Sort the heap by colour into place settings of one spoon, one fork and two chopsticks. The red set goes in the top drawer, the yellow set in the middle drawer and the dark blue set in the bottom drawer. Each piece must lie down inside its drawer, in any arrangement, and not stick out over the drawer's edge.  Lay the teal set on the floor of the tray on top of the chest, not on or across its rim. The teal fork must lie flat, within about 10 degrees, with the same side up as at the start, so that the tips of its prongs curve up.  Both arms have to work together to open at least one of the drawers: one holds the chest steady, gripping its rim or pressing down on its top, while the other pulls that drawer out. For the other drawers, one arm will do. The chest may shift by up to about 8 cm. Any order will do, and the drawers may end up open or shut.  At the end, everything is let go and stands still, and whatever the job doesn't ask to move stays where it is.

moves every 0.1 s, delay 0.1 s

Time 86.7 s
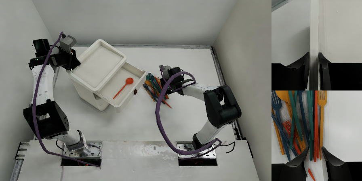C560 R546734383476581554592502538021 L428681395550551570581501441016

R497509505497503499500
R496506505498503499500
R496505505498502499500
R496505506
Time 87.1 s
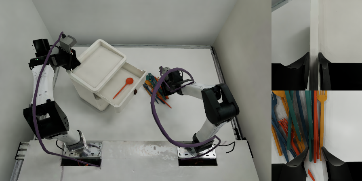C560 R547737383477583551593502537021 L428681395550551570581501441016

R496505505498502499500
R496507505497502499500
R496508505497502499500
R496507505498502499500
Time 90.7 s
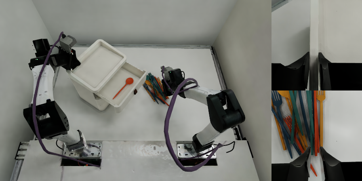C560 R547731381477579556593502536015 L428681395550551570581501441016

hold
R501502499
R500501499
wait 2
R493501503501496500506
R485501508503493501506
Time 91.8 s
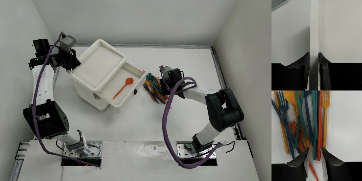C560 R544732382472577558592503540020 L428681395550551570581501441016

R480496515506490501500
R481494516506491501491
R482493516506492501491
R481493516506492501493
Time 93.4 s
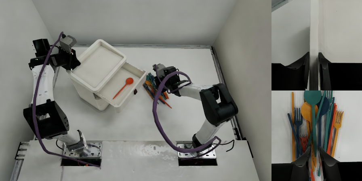C560 R536731387462571559585502553012 L428681395550551570581501441016

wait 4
R502505500499499500500
R503511501498499499500
R504514500497499498500
R505514499497500498500
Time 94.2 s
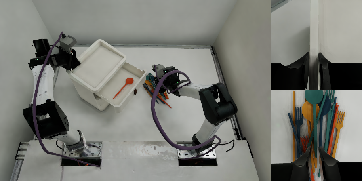C560 R535733387461572557584502554012 L428681395550551570581501441016

R504511499
R504509499498500499500
R504510499
R505512497497501498500
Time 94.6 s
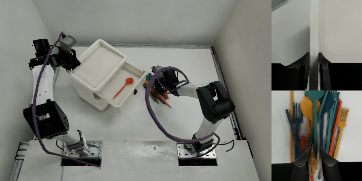C560 R536736387462574555584502555012 L428681395550551570581501441016

R505509498
R505506499
R505503500
R505502500
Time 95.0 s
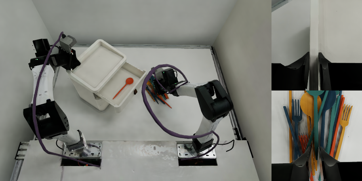C560 R536738386463575554584502555012 L428681395550551570581501441016

R505502500499501500488
R505502500499501500488
R504502500499501500494
R502502499499500500495
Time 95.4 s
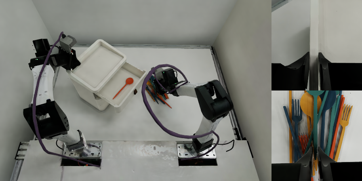C560 R536738386462575554584502555005 L428681395550551570581501441016

R502502499499500500495
R502502499499500500495
R502493500500500500495
R501485501502500500495
R501472500502501500495
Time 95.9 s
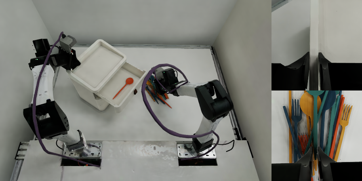C560 R536738386462575554584503555005 L428681395550551570581501441016

R501460499501502500495
R503447497502509500495
R505441496502515500495
R508445490501522500495
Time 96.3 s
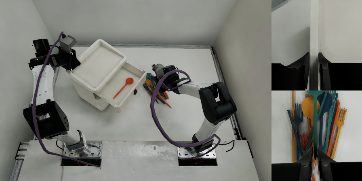C560 R536730387463575555585503553005 L428681395550551570581501441016

R511453485498527499495
R512458481497529499495
R515459481497531499495
R517457482498533499495
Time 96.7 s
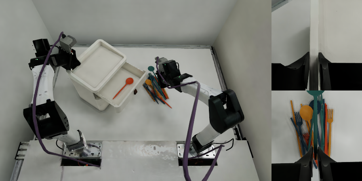C560 R536716386474574562593503535005 L428681395550551570581501441016

R518456483498533499495
R519455482499533498495
R520456481499533498495
R521462480499530497495
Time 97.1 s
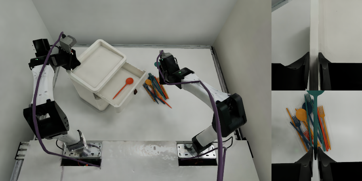C560 R537704385491575565599504510005 L428681395550551570581501441016

R521467481499527497495
R519479484499520497495
R517488486499514497495
R513495489499509496495
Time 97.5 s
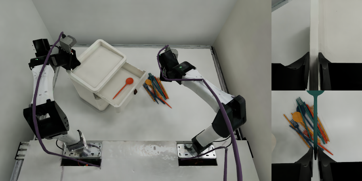C560 R539695383504576565599504490005 L428681395550551570581501441016

R510496491500506496495
R508494493501505497495
R507494495502504497495
R506493496502503498495
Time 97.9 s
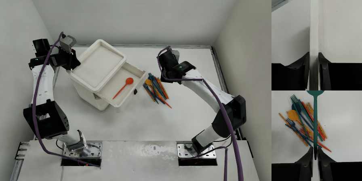C560 R541695382508577564599502485005 L428681395550551570581501441016

R504493498502502499495
R503493499
R501494500
R500497500
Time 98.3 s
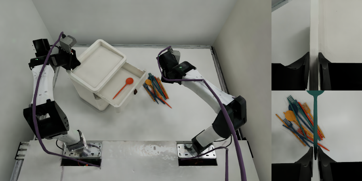C560 R542694381511576564599500483005 L428681395550551570581501441016

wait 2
R499502500
R499502500
R499502500
R499502500
R499502500
R499502500
R499502500
hold
R486494499500500503495
R472487499501499507495
R473486499501499507495
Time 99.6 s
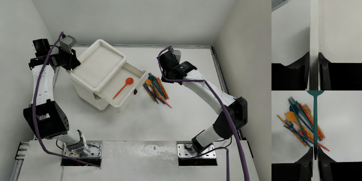C560 R541692381510575565599502483005 L428681395550551570581501441016

R468485499500500508495
R468489498498501508495
R461488497497501509495
R457486496497500511495
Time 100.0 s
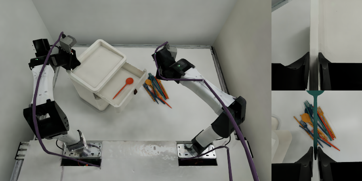C560 R531685381502572569598511485005 L428681395550551570581501441016

R458485495497500511495
R459485495497500511495
R459486495497500511495
R458487494497500511495
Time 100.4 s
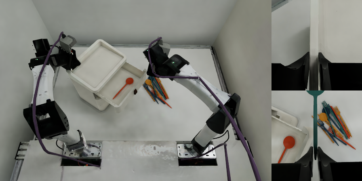C560 R518677380493571570597523487005 L428681395550551570581501441016

R458488495497500510495
R457487495497500510495
R457487496497500510495
R458488496497500510495
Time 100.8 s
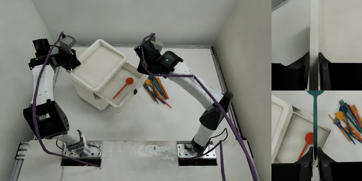C560 R505669379484568571594534489005 L428681395550551570581501441016

R458490495497500510495
R456492495497500511495
R455494495497500511495
R453498496497500512495
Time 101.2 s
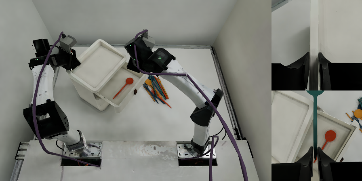C560 R492662378475564572589545491005 L428681395550551570581501441016

R452502496498500512495
R452504497498499513495
R449506498500499514495
R445504501501500517495
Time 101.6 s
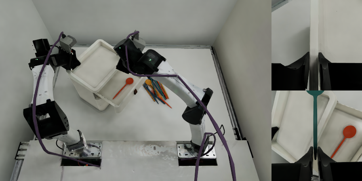C560 R480661376468562572584553491005 L428681395550551570581501441016

R443503502503500518495
R442504502503500519495
R442505503503500519495
R443508504503501518495
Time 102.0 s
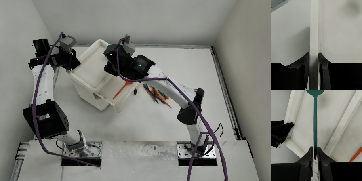C560 R465661374458555572575566494005 L428681395550551570581501441016

R458510506502501513495
R464518505501501509495
R471519504501501506495
R474520503501501505495
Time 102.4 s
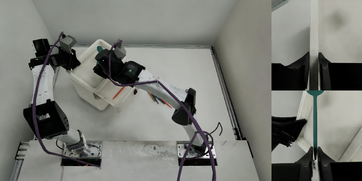C560 R454663374451548573567574496005 L428681395550551570581501441016

R476524502
R480528502499501500495
R485528503
R489525504498501498495
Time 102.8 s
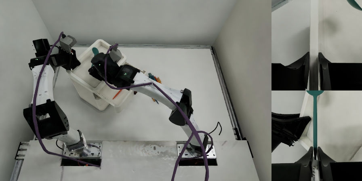C560 R448666372449547572565576496005 L428681395550551570581501441016

R491520504
R492519503
R491518502499501499495
R491519502
